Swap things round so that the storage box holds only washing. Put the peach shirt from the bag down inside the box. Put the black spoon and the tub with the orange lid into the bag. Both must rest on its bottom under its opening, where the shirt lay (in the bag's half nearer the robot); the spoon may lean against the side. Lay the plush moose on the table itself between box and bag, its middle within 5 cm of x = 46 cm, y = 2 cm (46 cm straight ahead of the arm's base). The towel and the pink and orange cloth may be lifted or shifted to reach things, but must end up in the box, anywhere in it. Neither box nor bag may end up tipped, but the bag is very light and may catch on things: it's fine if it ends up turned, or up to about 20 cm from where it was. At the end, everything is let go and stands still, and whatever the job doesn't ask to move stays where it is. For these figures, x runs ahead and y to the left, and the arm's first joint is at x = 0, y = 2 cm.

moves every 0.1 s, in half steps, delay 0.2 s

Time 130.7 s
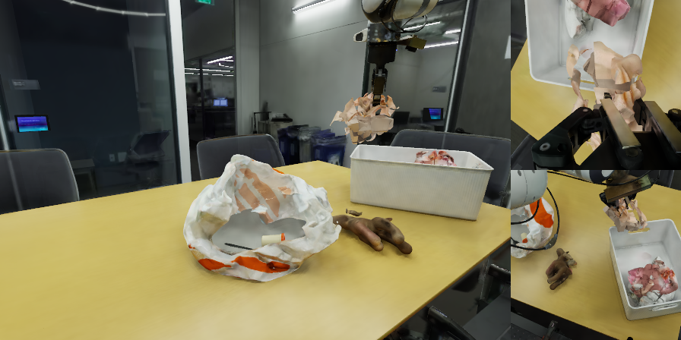C515 R595508473507598519466520408026e620425345

R565494525485500509490
R553494524486500509490
R548494522487498510490
R536494516487498510490
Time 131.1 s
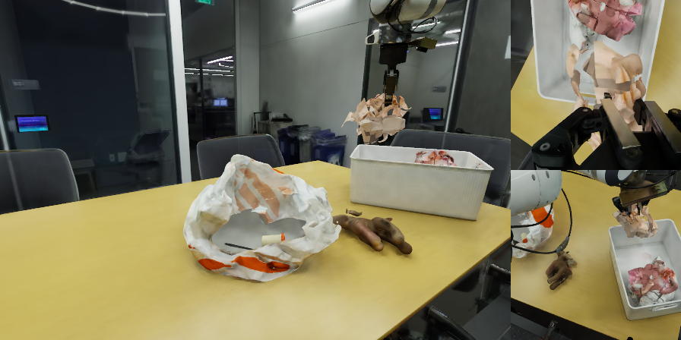C515 R606508477508599514463516409025e622427350

R531494514489496510490
R525492510489496510490
R519492509491496509490
R513490505491494509490
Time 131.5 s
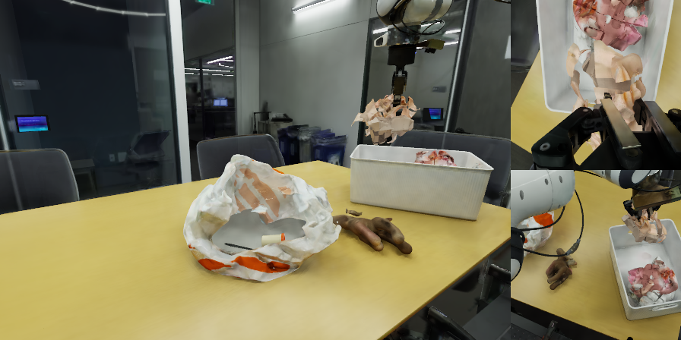C515 R614509481507599510460512409025e623430354

R510490502492494511490
R509490500492494511490
R509490500493494510490
R509492500493494510490
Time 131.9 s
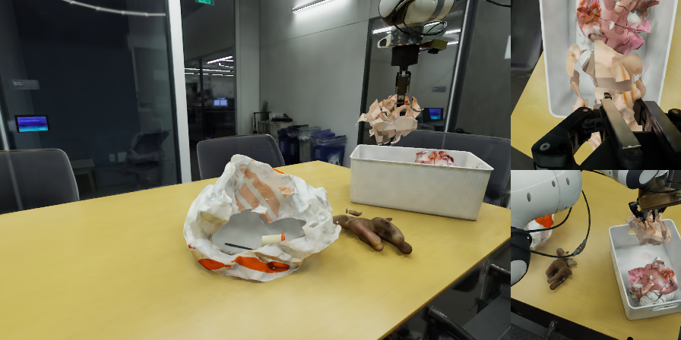C515 R618509483507599508459510409025e624432357

R504492498493494510490
R500492496493494510490
R495490494493494510490
R492490493495492509490
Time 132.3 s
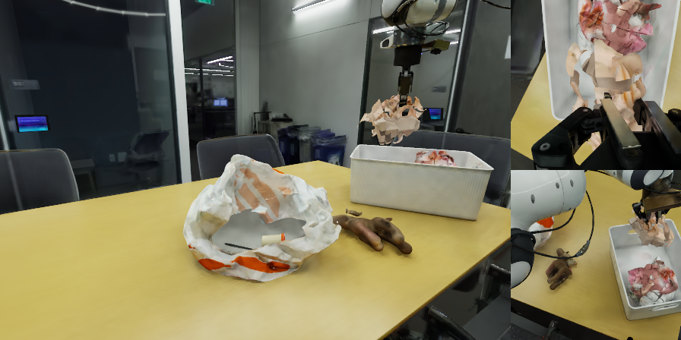C515 R620509484507599507458510410025e624433359

R491490491495492509490
R494490492497494508490
R497494495498496505490
R498496496
